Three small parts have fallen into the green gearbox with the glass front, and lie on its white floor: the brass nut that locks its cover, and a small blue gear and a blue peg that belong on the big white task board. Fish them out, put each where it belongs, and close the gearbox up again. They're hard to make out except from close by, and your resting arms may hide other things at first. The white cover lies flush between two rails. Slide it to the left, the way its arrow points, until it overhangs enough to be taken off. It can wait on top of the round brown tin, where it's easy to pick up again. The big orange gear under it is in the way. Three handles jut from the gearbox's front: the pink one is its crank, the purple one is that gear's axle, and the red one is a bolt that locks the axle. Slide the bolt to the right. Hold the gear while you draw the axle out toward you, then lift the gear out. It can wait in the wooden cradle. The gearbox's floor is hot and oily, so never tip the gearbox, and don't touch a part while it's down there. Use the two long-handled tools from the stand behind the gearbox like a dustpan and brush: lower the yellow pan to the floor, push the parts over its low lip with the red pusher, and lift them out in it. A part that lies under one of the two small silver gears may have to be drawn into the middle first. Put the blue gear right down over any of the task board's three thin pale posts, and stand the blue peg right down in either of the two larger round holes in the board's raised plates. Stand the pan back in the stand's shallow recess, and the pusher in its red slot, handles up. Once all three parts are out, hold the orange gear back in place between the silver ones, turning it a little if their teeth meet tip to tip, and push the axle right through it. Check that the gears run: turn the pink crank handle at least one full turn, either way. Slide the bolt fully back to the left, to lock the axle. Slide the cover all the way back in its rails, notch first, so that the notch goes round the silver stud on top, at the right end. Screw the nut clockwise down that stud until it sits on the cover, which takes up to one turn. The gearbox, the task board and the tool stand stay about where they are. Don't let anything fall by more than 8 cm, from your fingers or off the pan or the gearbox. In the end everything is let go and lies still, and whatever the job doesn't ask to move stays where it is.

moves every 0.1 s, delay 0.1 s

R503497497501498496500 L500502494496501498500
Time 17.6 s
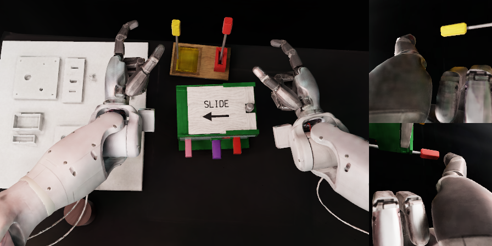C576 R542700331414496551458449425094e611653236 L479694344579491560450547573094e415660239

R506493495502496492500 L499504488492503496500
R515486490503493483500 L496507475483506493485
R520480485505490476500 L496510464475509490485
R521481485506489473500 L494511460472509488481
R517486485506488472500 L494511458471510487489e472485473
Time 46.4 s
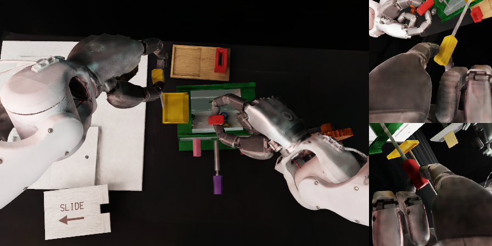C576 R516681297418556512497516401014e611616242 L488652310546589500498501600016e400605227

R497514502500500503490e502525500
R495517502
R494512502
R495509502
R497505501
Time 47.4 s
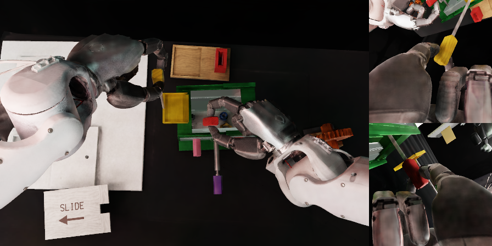C576 R514689299416552512496516401014e611627244 L488652310546589500498501600016e400605227

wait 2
R501498502499501496490
R501496504499501492490
R500495505498501491490
R499496505497501490490e499489500
R498496507496501491490e498490501
R498496509495501492490
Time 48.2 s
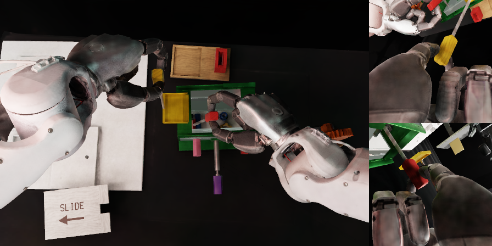C576 R515687301425565511496512401014e610621244 L488652310546589500498501600016e400605227

R499496509495501492490
R500497509495501492490
R502498509495500494490
R504499508496500495490
R506499505498500497490 Le502494499
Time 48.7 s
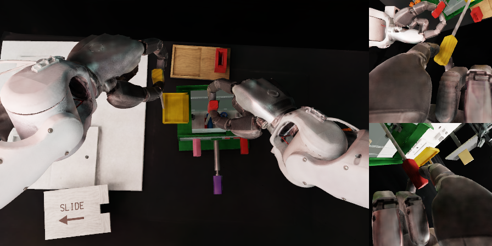C576 R515685306434575505496503400014e607616246 L488652310546589500498501600016e400605227

R506499504498500498490 Le502493499
R507500504
R507500503498500499490
R507500502
R505499502
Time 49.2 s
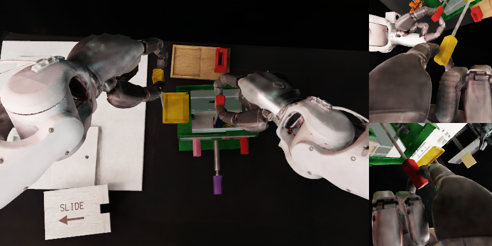C576 R518685308437578503496500400014e608614245 L488652310546589500498501600016e400604227

R502496501
R500492500500500502490
R501485497 L508500500501499500490
R502481495502500501490 L516500500
R509485493 L527502500
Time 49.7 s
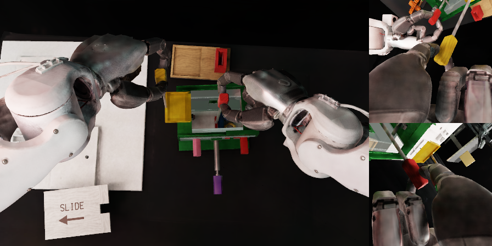C576 R519680307436577503496500400014e610613242 L490652310546589501497500600016e402602228

R516492491503500500490 L536503501500499500490
R517496491 L536504500e527483519
R514497493502500500490 L532505500e527483516
R507499496 L519509500
R502500499 L508514500
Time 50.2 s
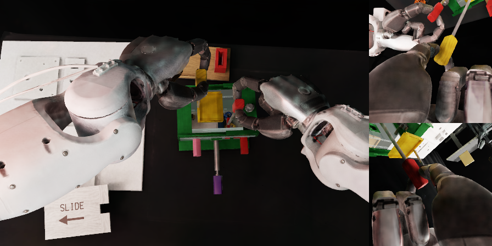C576 R526677304436577506496504400014e616611236 L506653311546589502496500600016e412597236

L502509500
L500502500e504496501
Le503496500
hold
hold
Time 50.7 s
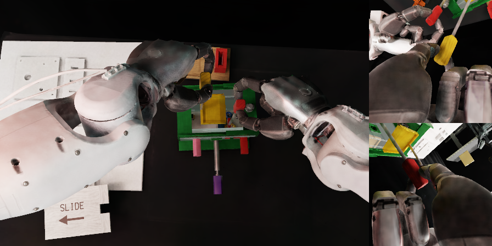C576 R527677303436577506496504400014e617611236 L507656311546589502496500600016e415596238

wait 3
L500509500500499501490
L500517500
L500525500500498500490
L500529500
L500532500e511502510
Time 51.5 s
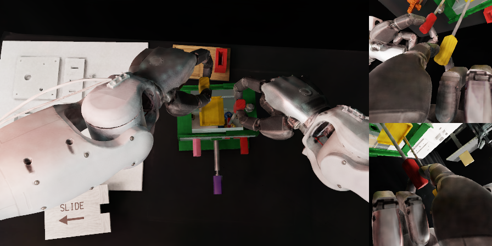C576 R527677303436576506496504400014e617611236 L507664311545589503494500600016e416599240

L500534500e512502510
R496501499501500496490 L500532500
R493502499501501492490 L500532499
R489504499501501488490 L500527500500500503490
R486507498501501484490 L501524500500500505490e516500510
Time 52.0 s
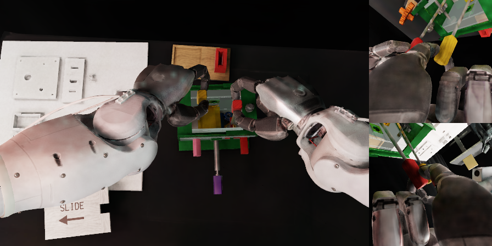C576 R524677303442581508495506400014e614609238 L507681311544590503494500600016e420602245

R487510497501500485490 L501520500500500503490e515500508
R489511498501500487490 L501518499
R497513499501500493490e479485511 L500516500
R502514499e487490506 L500513500
R504512500500500501490 L500507500
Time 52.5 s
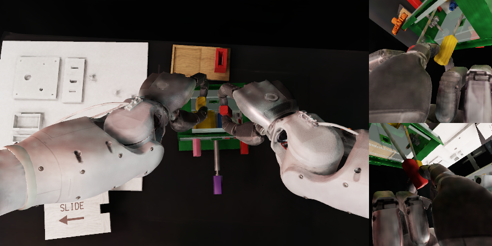C576 R520683302460591510496509400014e603603245 L507691311541591503494500600016e425604249

R504510500 Le506496501
R503505501 Le506495501
Re496495501
Re496495501
hold
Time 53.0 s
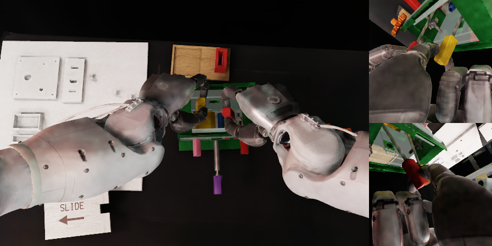C576 R521686302459591509495508400014e602603245 L507692311541591503494499600016e427604250

hold
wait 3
R500499500500500504490
R501498499500500507490
R502498500500500508490
R501497500500499509490e506503496
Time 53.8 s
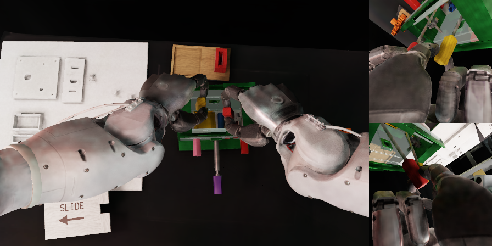C576 R522686302453588509495508400014e604604245 L507692311541591503494499600016e427604250

R501497503499499509490e505503497
R501498505498500508490
R500498505497500508490
R499498505497500508490
R499499504497500506490
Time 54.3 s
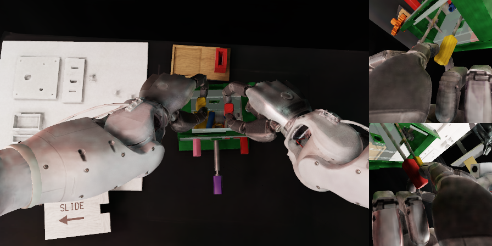C576 R522685304440580506495504400014e607607243 L507692311541591503494499600016e427604250

R498499504498500505490
R498499503498500504490
R498499503498500503490
R500494503
R502489502500499498490
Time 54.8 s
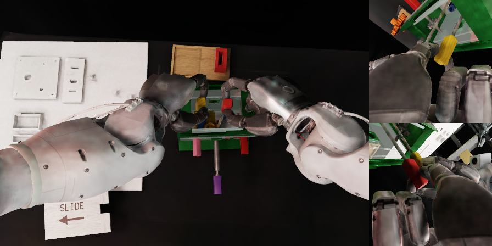C576 R522684306434575503495499400014e608609243 L507692311541591503494499600016e427604250

R501484505500500496490
R500482507500500496490
R499490509501500491490
R500499511501500487490
R500506510500499487490
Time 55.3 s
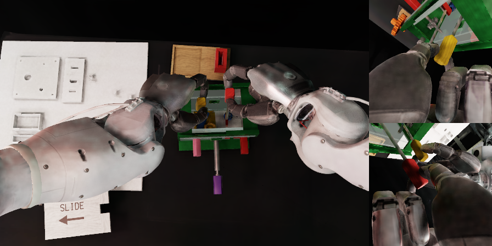C576 R522678310443582503495500400014e606604243 L507692311541591503494499600016e427604250

R501509508500500489490
R500512504500500494490
R500515501
R501514500
R501510500
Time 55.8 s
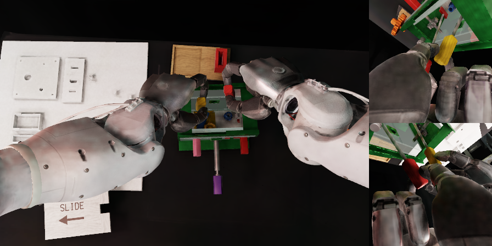C576 R522683313454589503495501400014e601603247 L507692311541591503494499600016e427604250

R500505500
hold
hold
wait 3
R500499500500500502490
R500499499500500505490
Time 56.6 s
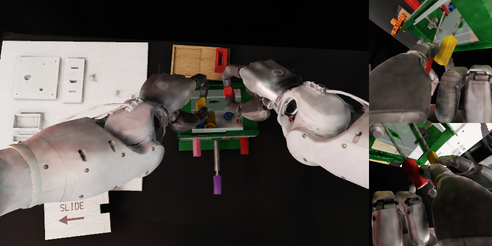C576 R522685313453588503495501400014e601604247 L507692311541591503494499600016e427604250

R500498499500500507490
R500498499500500508490
R501498500500500508490
R501498500500500508490 Le505495500
R499498499500500507490 Le506495500
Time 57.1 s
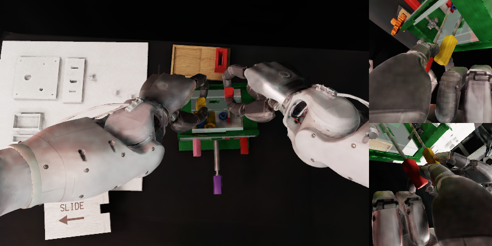C576 R522685312443582503496500400014e604607246 L507692311541591503494499600016e427604250

R498499499500501506490
R498499499500501505490
R497499499499500505490
R497499499499500504490
R499499499500500503490
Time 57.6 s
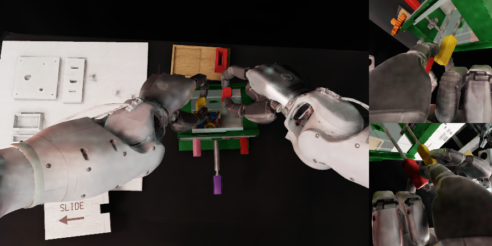C576 R521685312435576503495499400014e606610245 L507692311541591503494499600016e428603250

L498500500500500499490
R500499500500500499490 L496500500500500497490
L495500500500500495490
L495500499500500495490
L497499500501499497490
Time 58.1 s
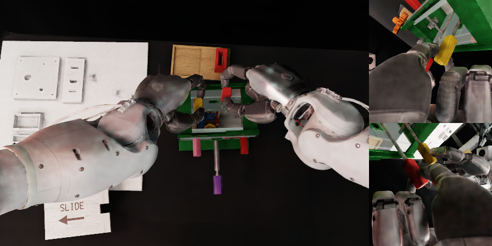C576 R521684312434575503495500400014e606611245 L505692311545589503494500600016e426604249

hold
hold
hold
hold
R500493500500500498490 L500493501500500498490
R499487500500500496490 L499487500500500497490
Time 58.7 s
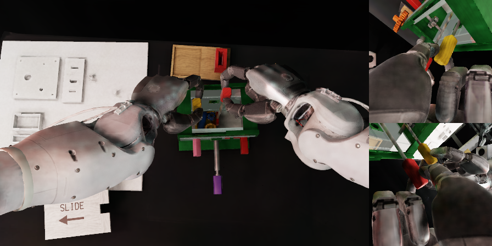C576 R521684312435576503495499400014e606610245 L505692311547588503493500600016e424604248

R498479501501500496490 L499480500500500496490
R497474500500500496490 L499476500500500496490
R498467500500500497490 L499470501500500496490
R499463500501500497490 L499465501500500497490
R499460501 L499460501501500497490
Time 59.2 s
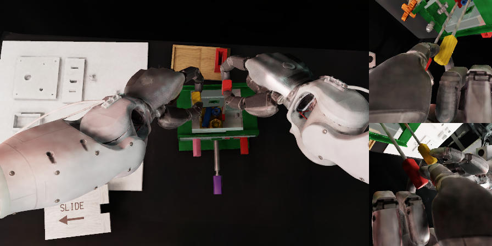C576 R520670311441580503495500400014e607602242 L504679311553585503493501600016e419600243

R498458501500500498490 L499458500
R498457501 L498457500
R497456500 L498456500500500499490
R498464500 L499464501
R499473501 L499473501
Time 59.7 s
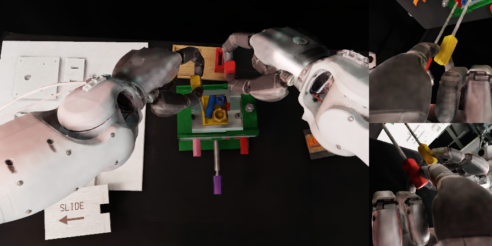C576 R519649311443582503495500400014e608594236 L503658311555583503494500600016e414593235

R500487501 L499486500
R500496500 L499496500e496503499
Le497504500
hold
hold
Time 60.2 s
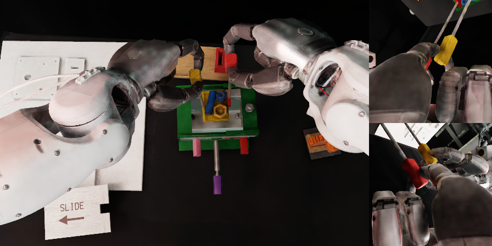C576 R519644312443582503495500400014e608592235 L503653311555583504493500600016e413592233

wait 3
R504495507
R509491514
R508491528500502500490
R505494539500503501490
R501499550500504503490 L501498493500502498490
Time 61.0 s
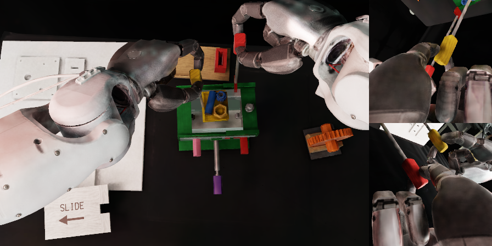C576 R522640321442582504493500400014e605592237 L503653311555583504493500600016e412593232

R500502560500506505490 L502496485500504498490e489507494
R499510554500505504490 L504494478500505498490
R499516544500504503490 L507494473500506497490
R498532527500502502490 L515494474501506498490
R498547513 L522496476501505499490
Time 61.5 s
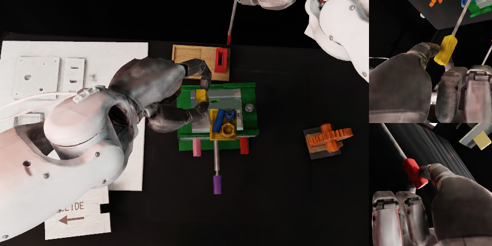C576 R523646347438578510484500401014e593600250 L506651300559581498502500600016e408594230

R500555505 L528499478500505500490e507502509
R500558500 L531500480500505500490e510501513
R500544499 L531502480500505500490
R499528500 L531501480500505500490
R499511501 L529505481500504500490
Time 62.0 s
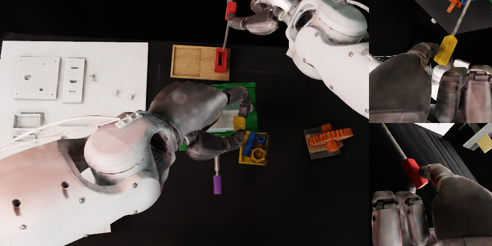C576 R523671349437577510484499401014e590611255 L522650289559581493512500599016e414593234

R499503500 L528510482
L520523487500500501490
L511533492500498502490
L506538494500497502490e525499514
L504540496500496502490e528498514
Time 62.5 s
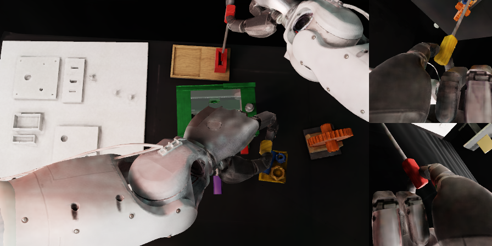C576 R523673349437577510484499401014e589613256 L532661282558581493512500599016e424593242

L504540496500496502490
L504540496500496502490
L504539497501495502490
L504539497501495502490e534508515
L505534497500496503490e536505511
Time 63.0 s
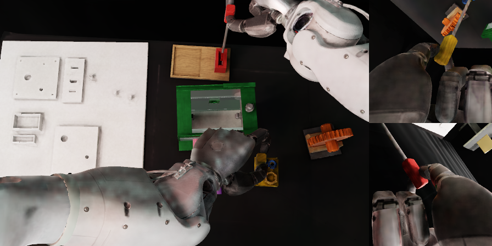C576 R523673349437577510484500401014e589613256 L534682280555583499503500600016e438597250

L506528498500496505490
L506521499500497505490
L506516499500498504490
L505510500501499503490
L504506500501500503490
